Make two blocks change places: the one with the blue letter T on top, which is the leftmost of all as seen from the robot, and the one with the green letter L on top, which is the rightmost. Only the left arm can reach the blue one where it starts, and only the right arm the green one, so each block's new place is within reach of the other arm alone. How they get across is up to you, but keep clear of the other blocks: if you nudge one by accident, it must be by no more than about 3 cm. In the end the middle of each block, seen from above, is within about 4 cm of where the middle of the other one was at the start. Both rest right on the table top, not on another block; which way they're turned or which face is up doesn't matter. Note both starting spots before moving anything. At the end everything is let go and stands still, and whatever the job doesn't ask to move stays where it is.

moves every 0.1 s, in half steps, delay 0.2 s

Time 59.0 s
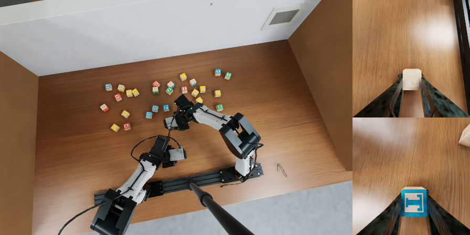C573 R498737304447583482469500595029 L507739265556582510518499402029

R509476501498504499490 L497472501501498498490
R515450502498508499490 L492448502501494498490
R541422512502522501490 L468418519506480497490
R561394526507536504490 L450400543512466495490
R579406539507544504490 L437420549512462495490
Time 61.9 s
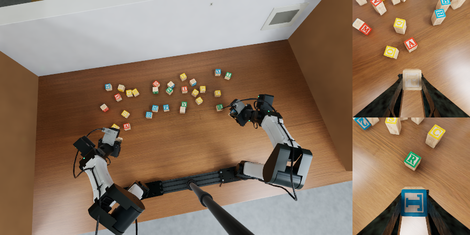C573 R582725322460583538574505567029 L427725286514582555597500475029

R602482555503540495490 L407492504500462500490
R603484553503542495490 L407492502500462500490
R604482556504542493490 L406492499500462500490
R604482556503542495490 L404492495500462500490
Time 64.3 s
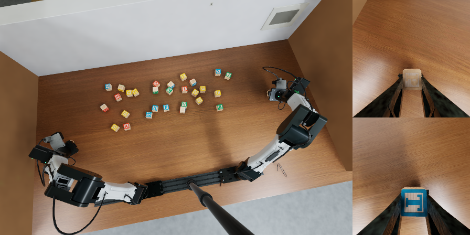C573 R642736356501584554600503492029 L361736281471582548585499553029

R539506504501510494490 L481514493499494502490
R539504504501510494490 L481512493499494502490
R537504500500510496490 L482508492499494502490
R535504499500510496490 L484504491499494502490
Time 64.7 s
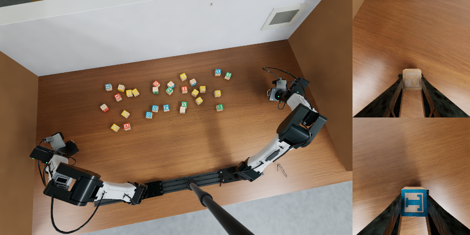C573 R643737357502584555600503492029 L361738281470582548585499553029

R535504499500510496490 L483500493501494503490
R533504498498510496490 L484500491499494502490
R533504496498510496490 L487502490499494502490
R528504495498510496490 L487502490500494500490
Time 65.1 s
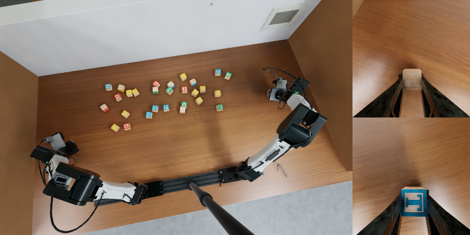C573 R644737357503583555600502492029 L360738281470582549585500553029

R517504494498508499490 L488502493
R512504495 L491502495
R508504498 L493498500
R506504497 L495496501
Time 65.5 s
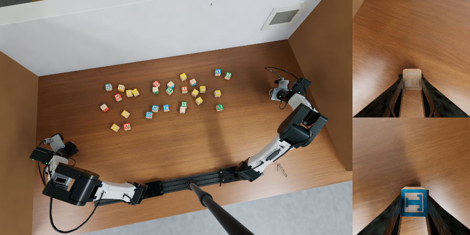C573 R647737357504583555599502489029 L359739280469582548584499555029

R504504498 L496496502
hold
hold
hold
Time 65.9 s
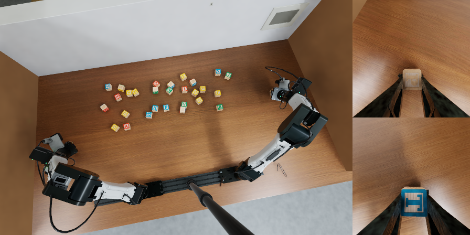C573 R647737357505583555599502488029 L359738280469582548583500555029

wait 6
R499502497498500499537 L500500500500500500538
R499502497498500499537 L500500500500500500538
R498500499500498500528 L500500500500500500529
R492486507
R489486507504496500500
R490486506
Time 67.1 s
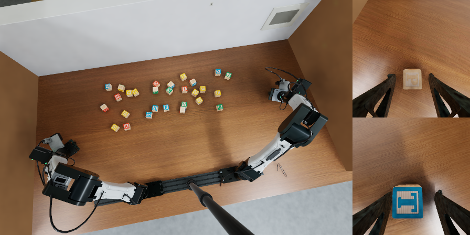C573 R649739356508584553599500486064 L358738280469582548583500555065

R490486506
R490462501 L503476495
R490438497 L507450492
R491396492 L508408486
R498354496509496496500 L504364486502500508500
R508340507516496493500 L493346489505502515500
R516342516520496489500 L493358492506502517500
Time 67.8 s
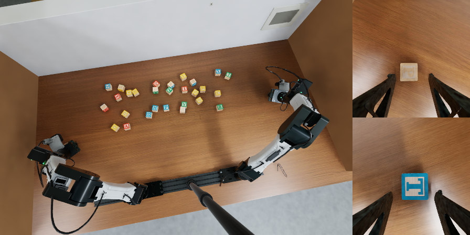C573 R645734350503589546599504486064 L362733277474586545582495556065

R516386516517498491500 L499412495505504512500
R511428513513498494500 L505454496502504508500
R508452514512498495500 L505474499501504505500
R507458511512498495500 L508478498
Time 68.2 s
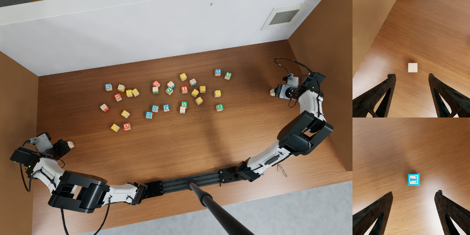C573 R647719351505586550599502486064 L360718277469583546582499557065

R507458511512498495500 L508478498
R506458510512498495500 L508478498
R505460512510498494500 L507480500
R505468512507498495500 L505486499
